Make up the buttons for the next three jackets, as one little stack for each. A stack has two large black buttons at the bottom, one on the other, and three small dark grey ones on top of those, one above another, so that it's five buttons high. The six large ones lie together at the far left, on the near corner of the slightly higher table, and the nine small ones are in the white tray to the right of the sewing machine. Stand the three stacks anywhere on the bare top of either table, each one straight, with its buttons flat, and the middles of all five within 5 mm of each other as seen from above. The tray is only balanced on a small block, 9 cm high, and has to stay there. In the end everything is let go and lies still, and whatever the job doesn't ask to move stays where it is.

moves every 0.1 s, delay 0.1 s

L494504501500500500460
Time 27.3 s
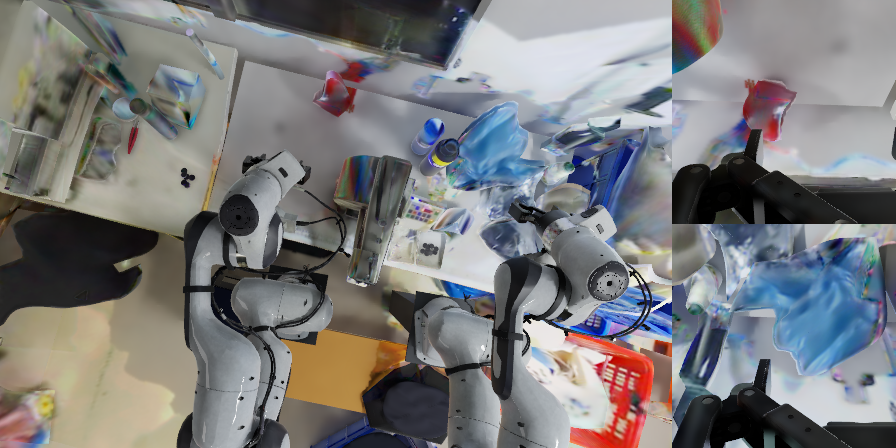C586 R622745282508587548402500518088e576702138 L468744308509587549402501517088e452704158

L488509502500500500460
L475518504498499500460
L468523506497497499460
L456530509494494499464
L450535510492493498474
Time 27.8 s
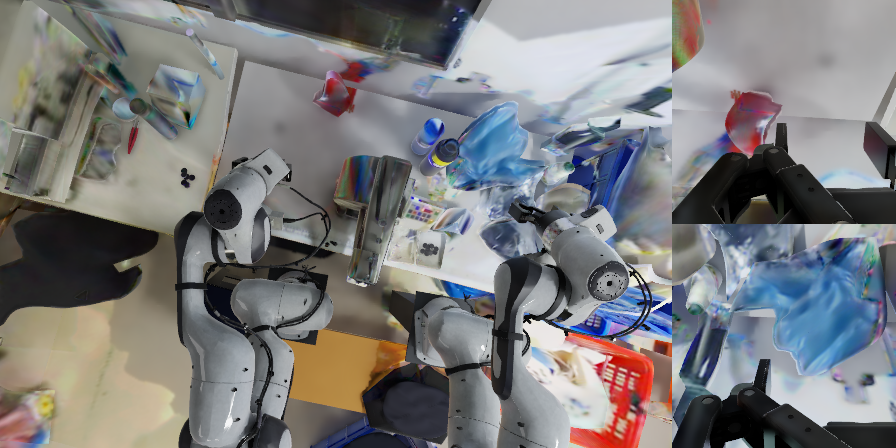C586 R622745282508587548402500518088e576702138 L458752310509589545401503514052e453701161

L446538510490493498483
L447536511491493498492
L448535510491492500500
L448536510491492500500
L447536510491492500500
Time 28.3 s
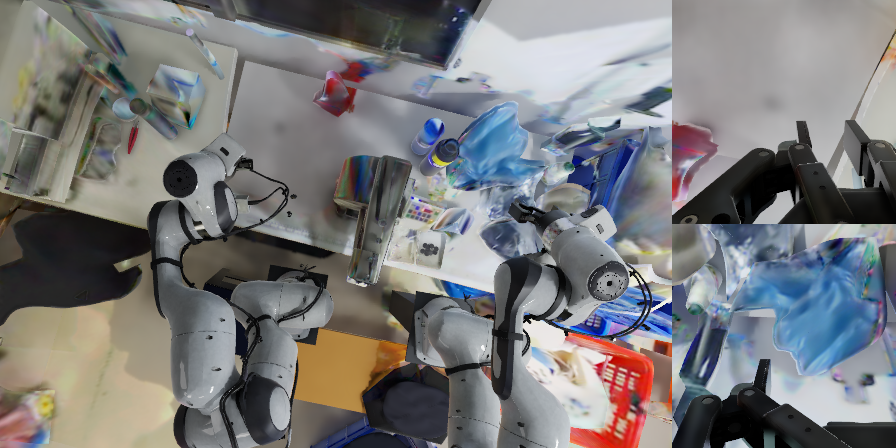C586 R622745282508587548402500518088e576702138 L431771313506595531400507498030e454686180

L446536511491492499500
L448536511491492499500
L449536511491492500500
L448537511492492501500
L448537511492492500500
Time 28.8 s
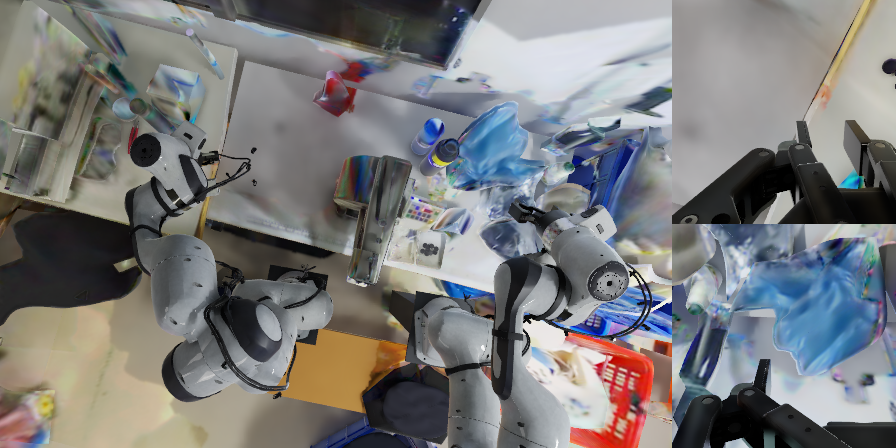C586 R622745282508587548402500518088e576702138 L404791317503599515402505481030e453677212

L447537511492491500500
L447536512491491501500
L456531511493494501500
L464525509495496500500
L475515505
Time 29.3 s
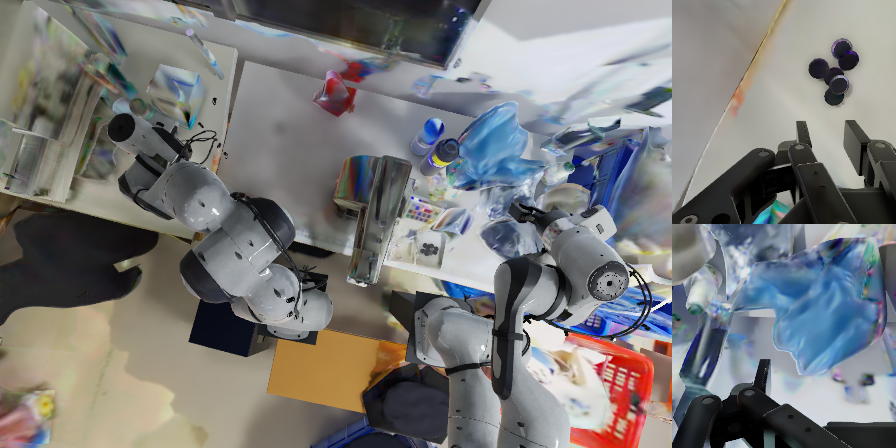C586 R622745282508587548402500518088e576702138 L379809322500600500406500467030e457683253

L481510503
L493505504
L498502502
hold
hold
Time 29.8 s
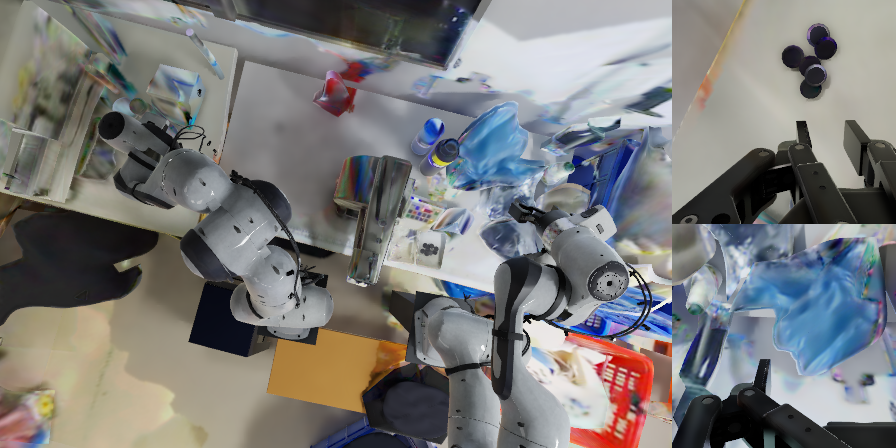C586 R622745282508587548402500518088e576702138 L372813323500600499406500466030e455688261

hold
L502501499500496500500
L503502498500491500500
L505505496500484500500
L506506495500479501500
L508508493500472501500
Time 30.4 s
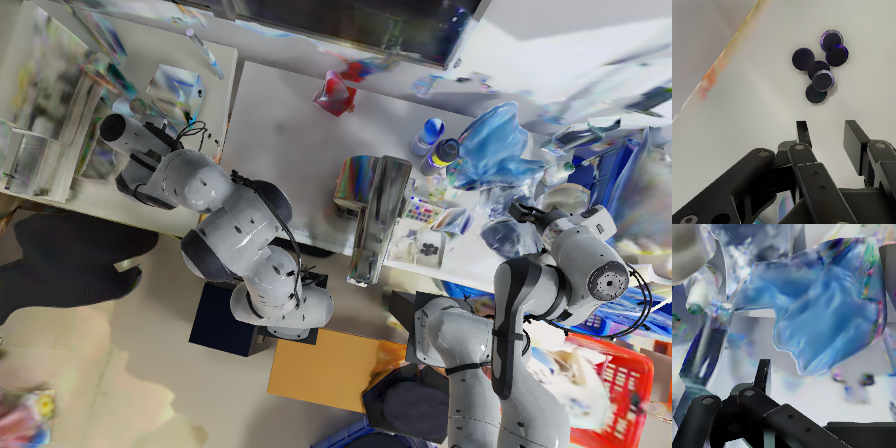C586 R622745282508587548402500518088e576702138 L374814322501600500414501449030e455688261

L509509492500466501500
L510510491500465501500
L509510491500465501500
L509510491500465501500
L509510491500465501500
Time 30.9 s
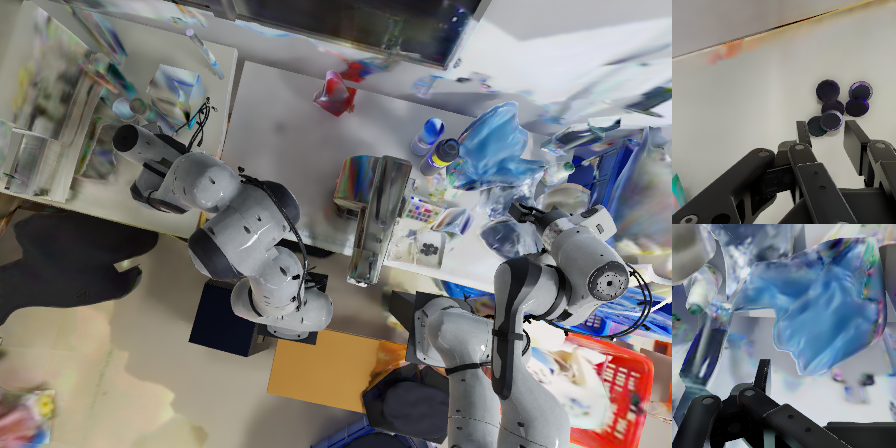C586 R622745282508587548402500518088e576702138 L378819317501600500460501408030e459687261

L508509492499470501500
L506508494499475501500
L503505496500483500500
L502503497500488500500
L501501498500494501500
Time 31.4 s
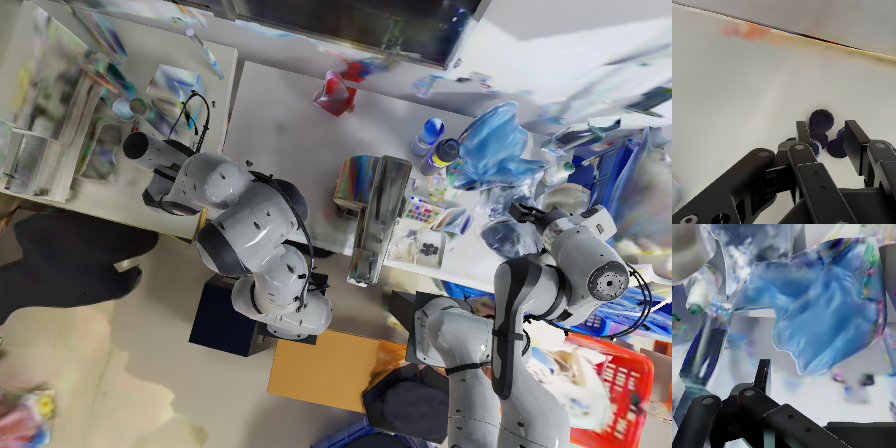C586 R622745282508587548402500518088e576702138 L382823314501600500505500400030e462688263

hold
hold
L499500498
hold
hold
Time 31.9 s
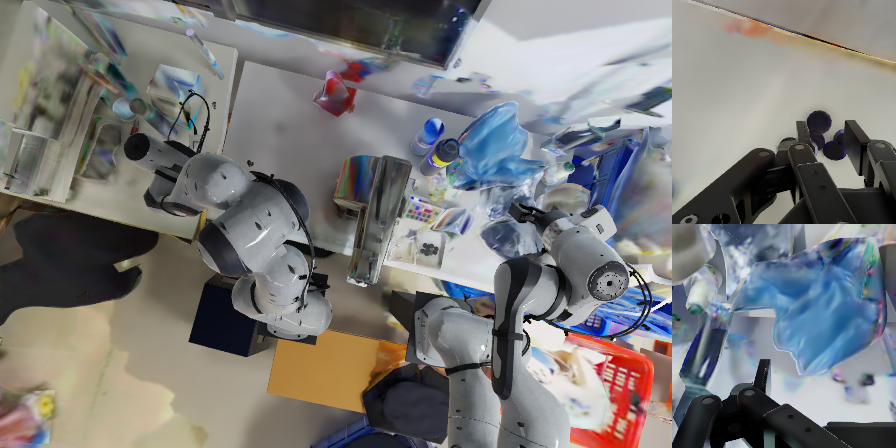C586 R622745282508587548402500518088e576702138 L382823314500600500509500400030e463688263

hold
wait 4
L500505500
L500510500
L500514501
L499513501
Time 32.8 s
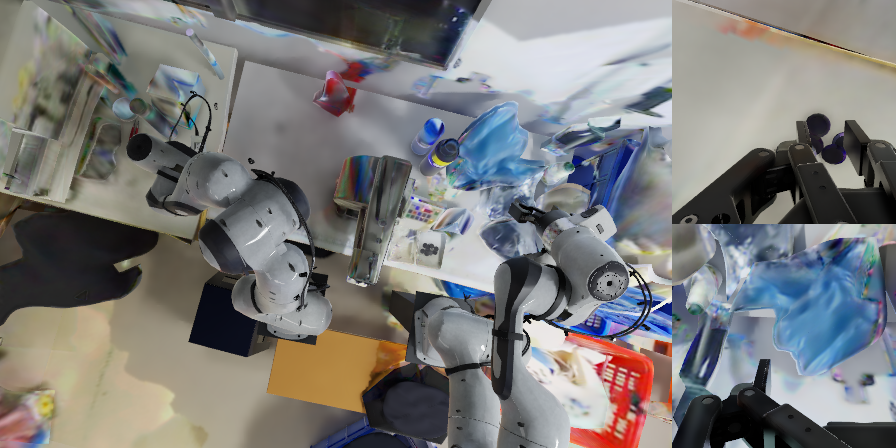C586 R622745282508587548402500518088e576702138 L382825313499600499509500400030e463689264

L499511502
L499510502
L499509502
L499506502
L500504501
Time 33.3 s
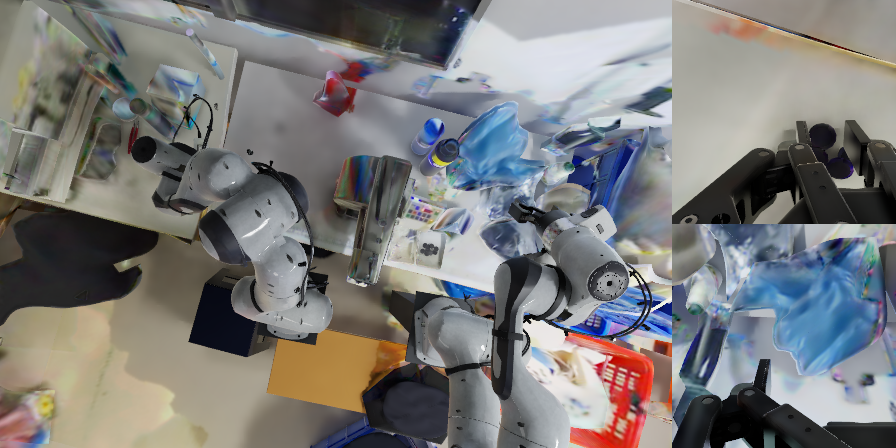C586 R622745282508587548402500518088e576702138 L382830313499600499509499400030e462691268

L500503501
L500503501
L500503501
L500502501
L499502501
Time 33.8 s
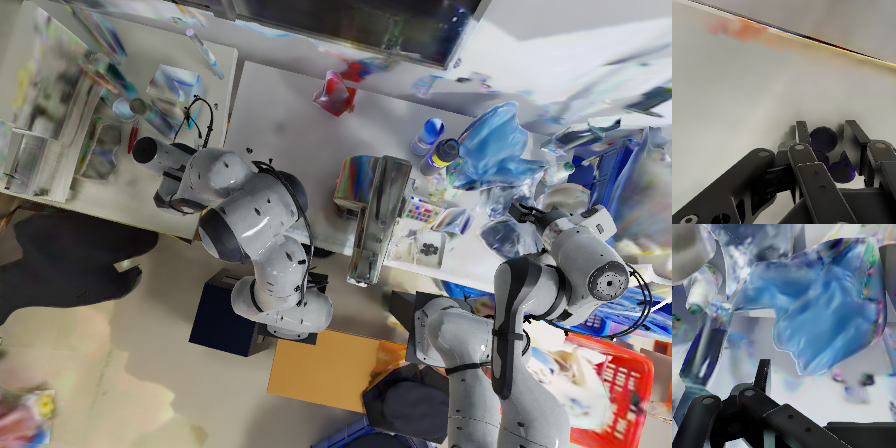C586 R622745282508587548402500518088e576702138 L382831313499600500509500400030e462692269

L499502501
L500501502
L500501502
hold
hold
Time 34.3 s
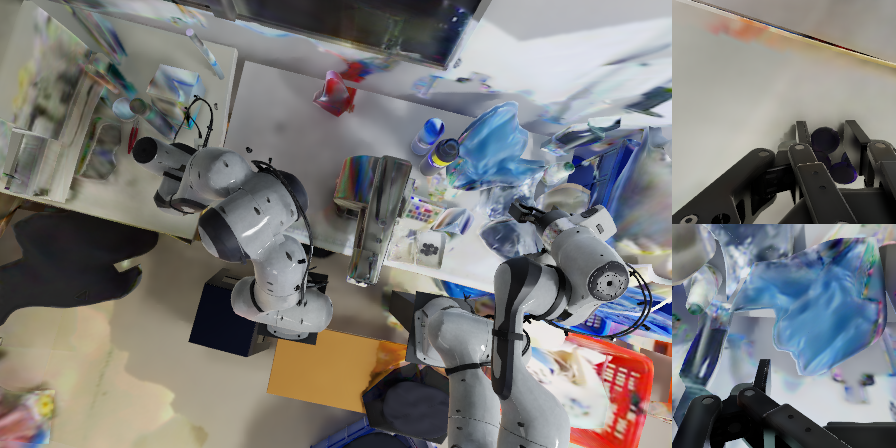C586 R622745282508587548402500518088e576702138 L382831314500600500509500400030e462692269

hold
hold
L500501500
hold
hold
hold
hold
L500501500
L500502500
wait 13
L500501500500500500471
L500501500500500500471
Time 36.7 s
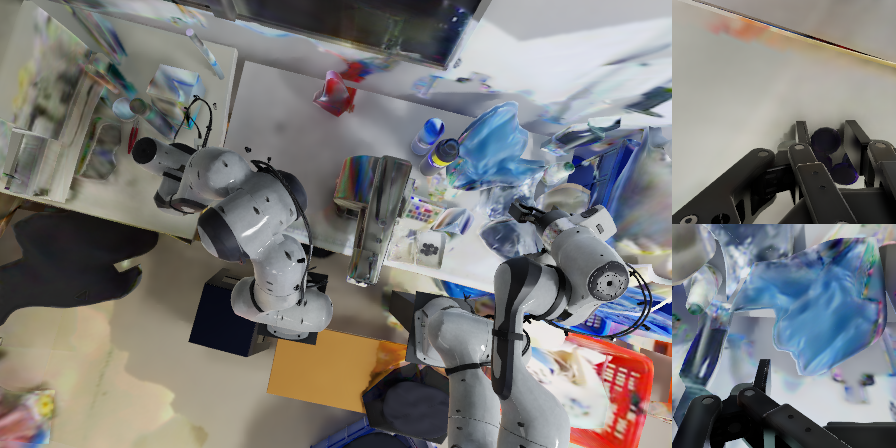C586 R622745282508587548402500518088e576702138 L382832314500600500509500400028e461692269

L500500500500500500474
L501499501500500500483
L501493501500500500483
L501486501500500500483
L497472499
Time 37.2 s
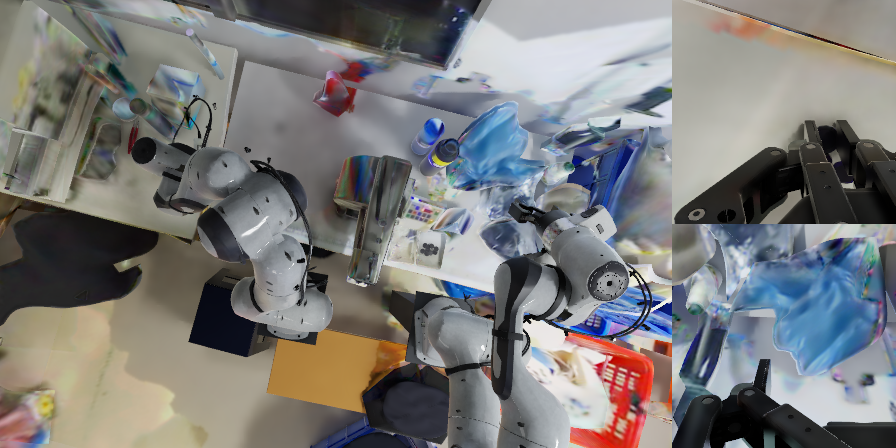C586 R622745282508587548402500518088e576702138 L382831314500600500508500400018e461691268

L494462497
L490460495
L488464496
L490474497
L493481497
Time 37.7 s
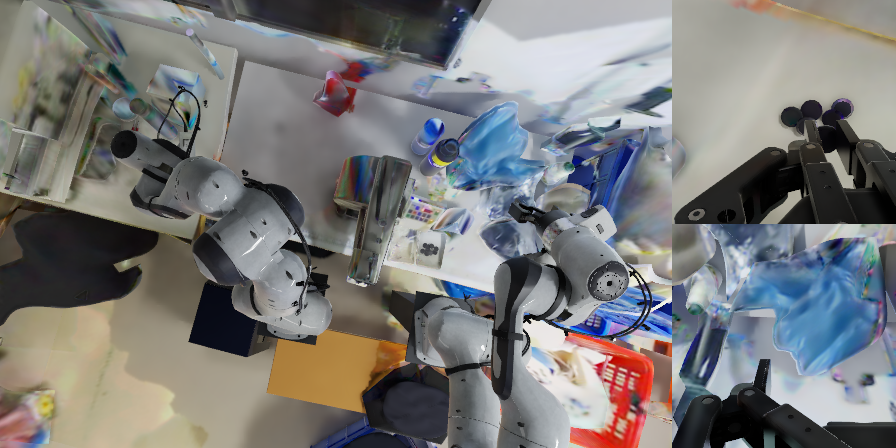C586 R622745282508587548402500518088e576702138 L377815314499600501508501400018e461686259

L498490497
L500495497
L502498497
L501498497
L501498497
L501498498
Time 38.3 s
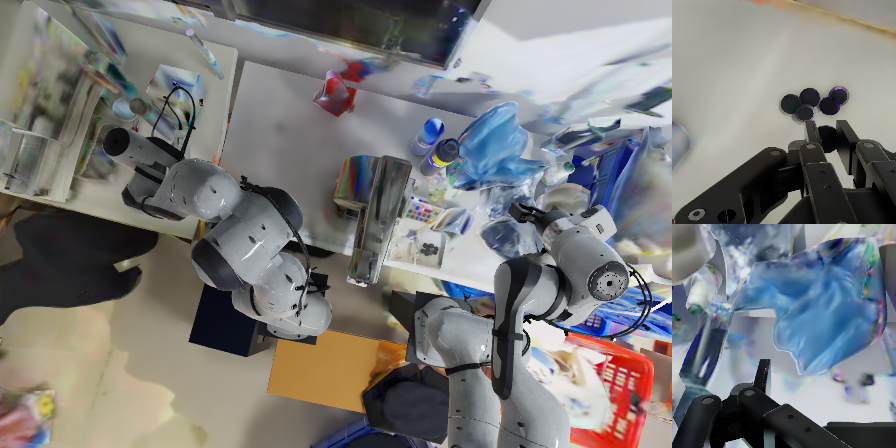C586 R622745282508587548402500518088e576702138 L375812314500600500508500400018e461685257

L501498498
hold
hold
hold
hold
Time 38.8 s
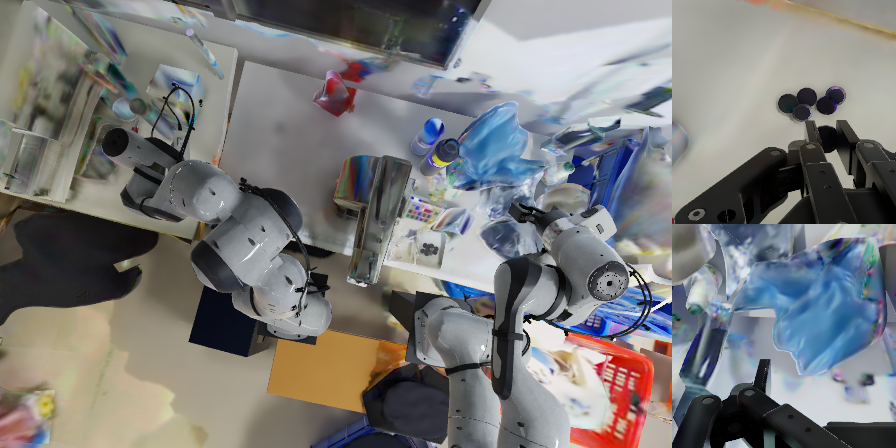C586 R622745282508587548402500518088e576702138 L375811313500600500509500400018e461684256

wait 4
L508501500
L515502500
L529503501500507500490
L536503500500513500490
L551504500500523500490
L557505499501531501490
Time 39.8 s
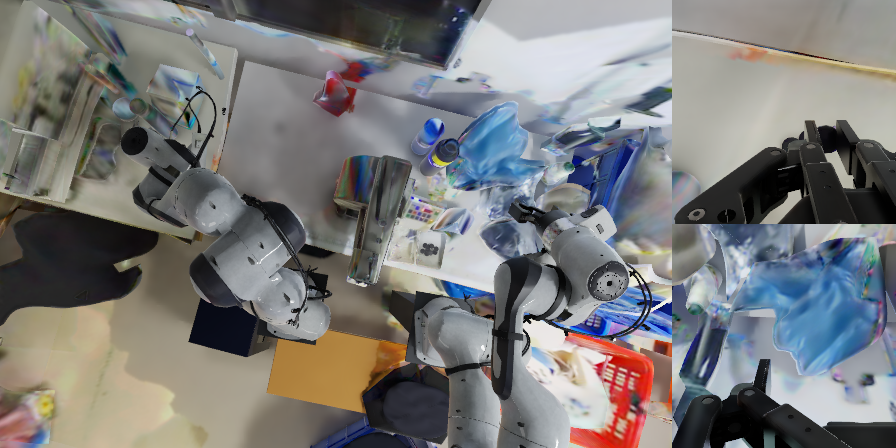C586 R622745282508587548402500518088e576702138 L389812314501600499493499400018e460681248

L563506499501534500490
L560505498501533500490
L558504499500532501490
L560505502501532501490
L561507501500533501490
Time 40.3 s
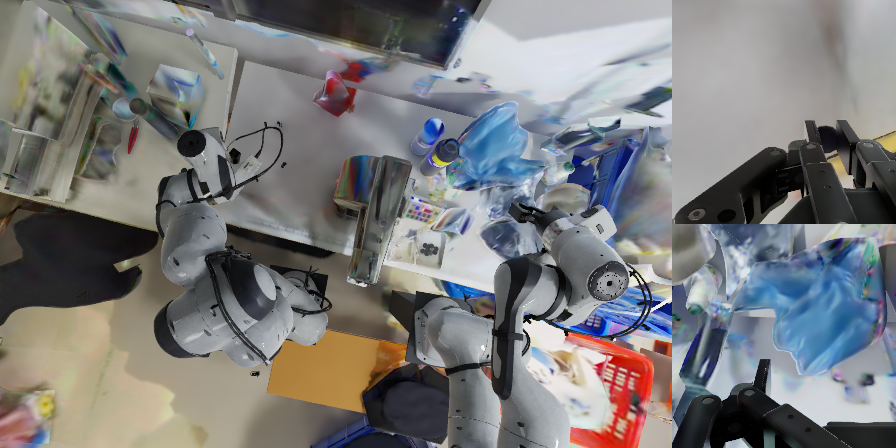C586 R622745282508587548402500518088e576702138 L421815313500600500436500423018e449677226

L560507501500534500490
L560508501500533500490
L560511501501533500490
L557518501501533500490
L554525501500533500490
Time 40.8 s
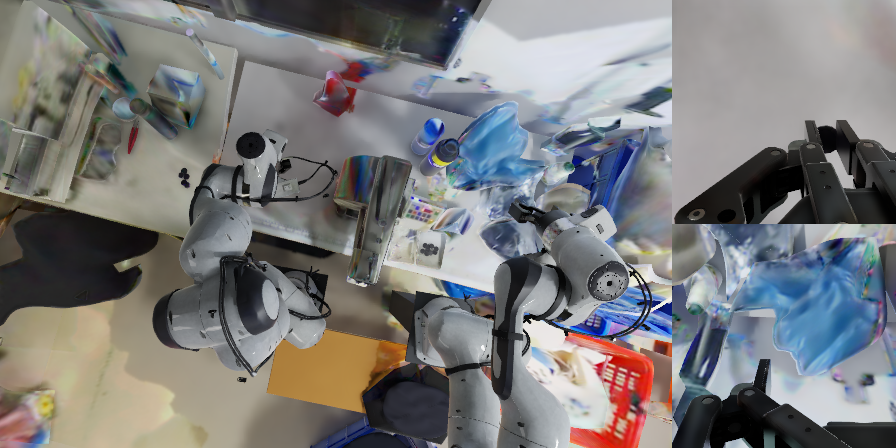C586 R622745282508587548402500518088e576702138 L454820313500600500403500477018e452677227

L539532503500528500490
L527534503500523500490
L509528503501513500490
L506522502501507500490e551512523
L503517503
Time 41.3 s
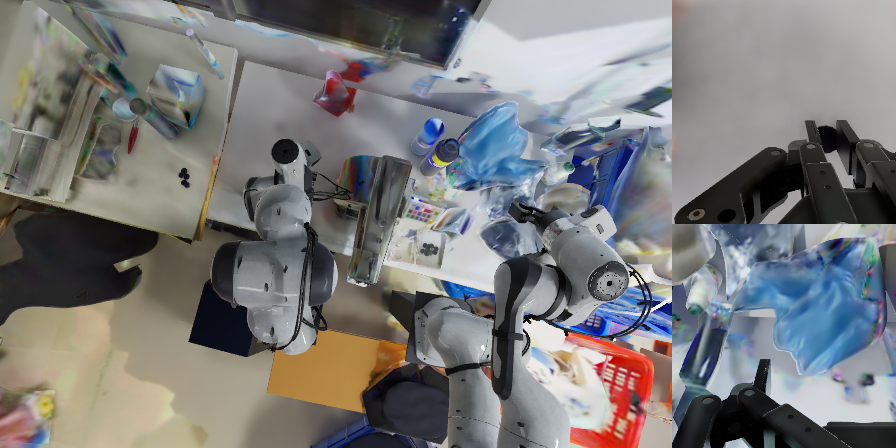C586 R622745282508587548402500518088e576702138 L470834313500600500401500516018e475678242

L499512502
L498506503
L498506501
L499506501
L500504501
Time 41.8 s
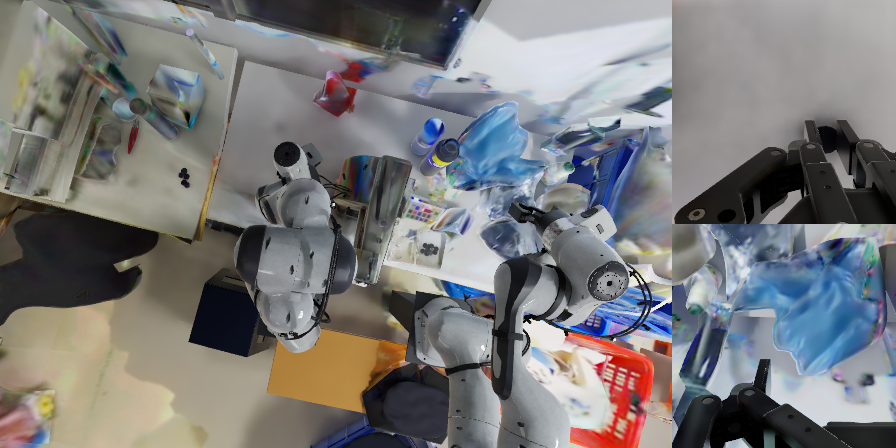C586 R622745282508587548402500518088e576702138 L470839313500600500402500518018e483682248

L499502502
L498502501
L499502501
L499502501
L499501501
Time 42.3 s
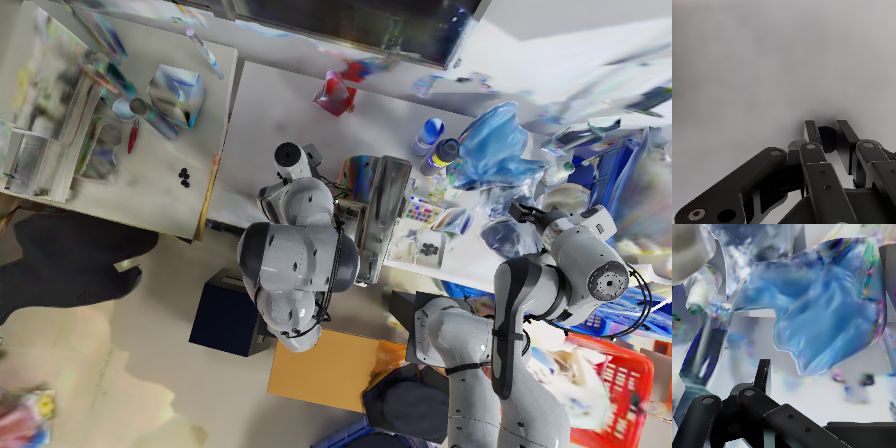C586 R622745282508587548402500518088e576702138 L470839314500600500402500518018e484682248

L498501501
hold
hold
hold
hold
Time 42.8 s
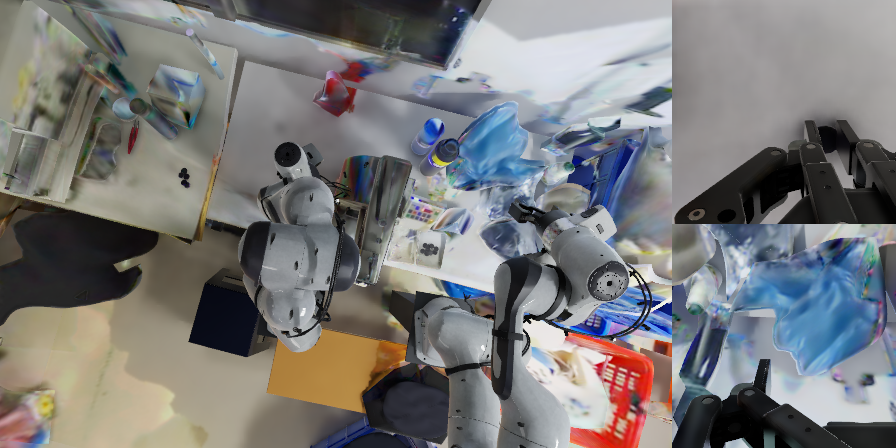C586 R622745282508587548402500518088e576702138 L470840314500600500402500518018e484682249

hold
L500500500500500500514
L500500500500500500512
L500500500500500500512
hold
hold
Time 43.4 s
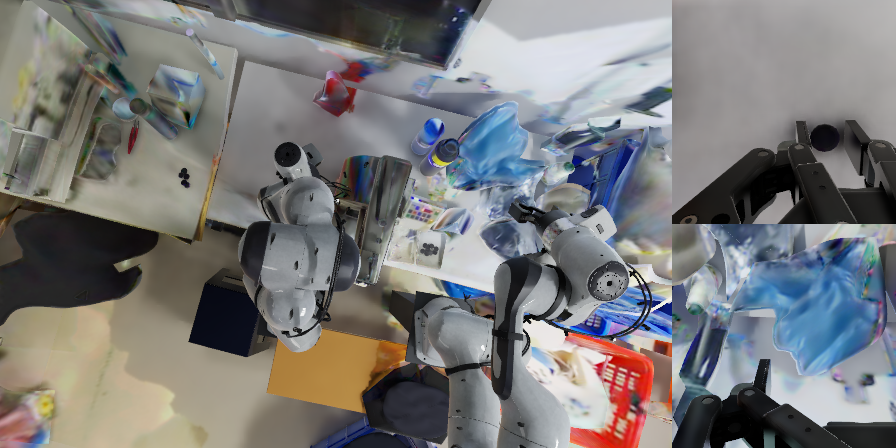C586 R622745282508587548402500518088e576702138 L470840314500600500402500518030e484682249

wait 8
L500496500
L500493500
L501485500
L501481498
L495470498
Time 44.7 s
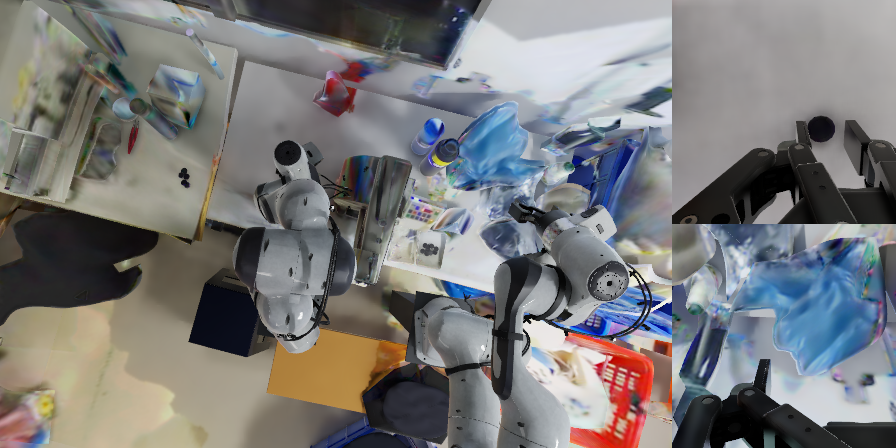C586 R622745282508587548402500518088e576702138 L470836315499600501402499518030e479681245

L488463498499499499500
L465460499e403495454
L443458500499498500500e414501448
L423468503500497501500e442504459
L426484502
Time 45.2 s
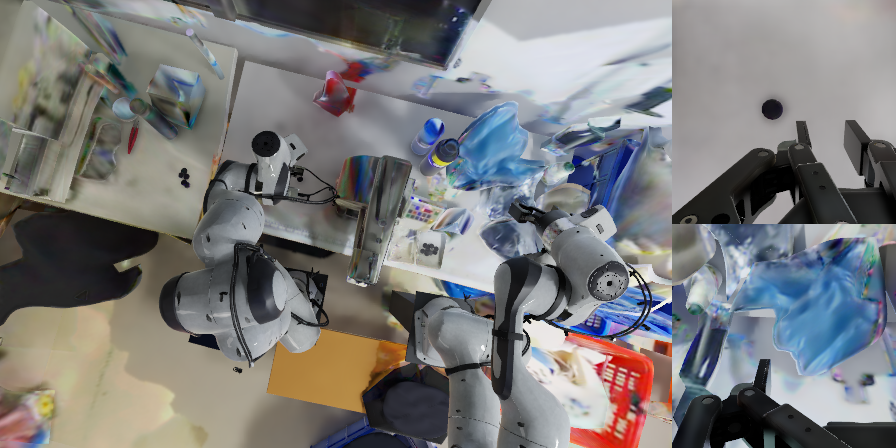C586 R622745282508587548402500518088e576702138 L454820315501600500401501515030e451677231

L442503503499499501500
L440503507
L435500506500499500500
L443501503
L464501503500499499500
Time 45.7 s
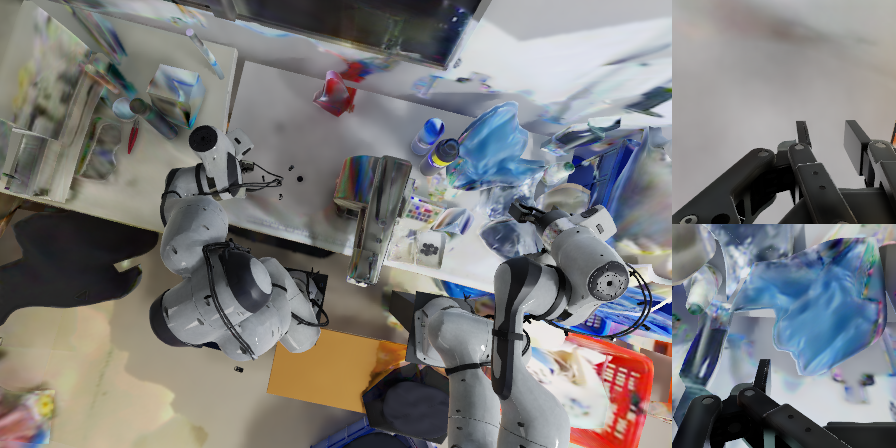C586 R622745282508587548402500518088e576702138 L420818317500600500401500512030e445679230

L461502503
L445503502499498500500
L431507502
L434510504499499499500
L448509505
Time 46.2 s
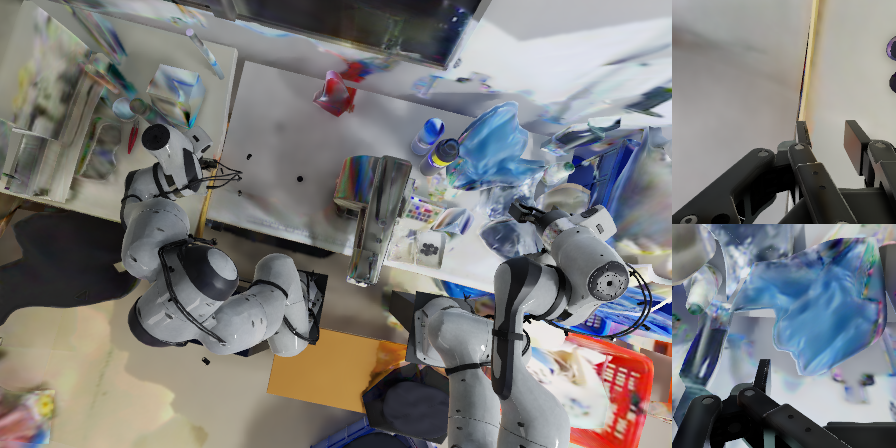C586 R622745282508587548402500518088e576702138 L392819319500600501400500510030e431684230

L457509504499499500500
L472510502
L479510501
L492507500
L499503499
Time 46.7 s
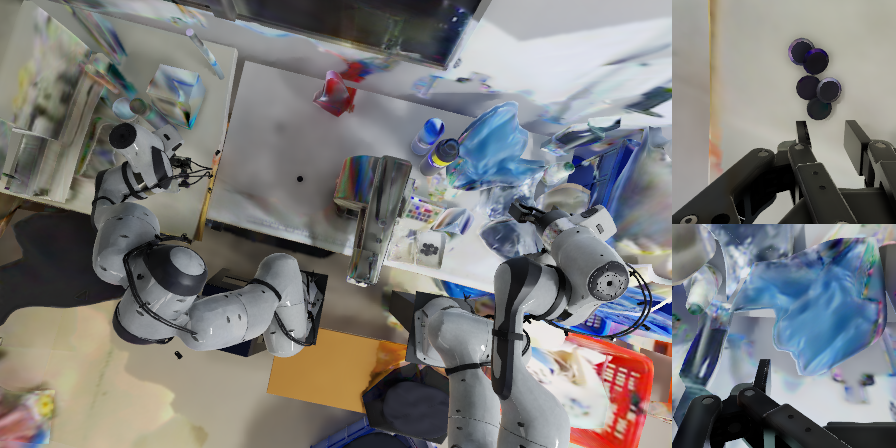C586 R622745282508587548402500518088e576702138 L374822321500600501400500508030e417693230

L503503498
L501503498
L501503498
L501503498
L501502499
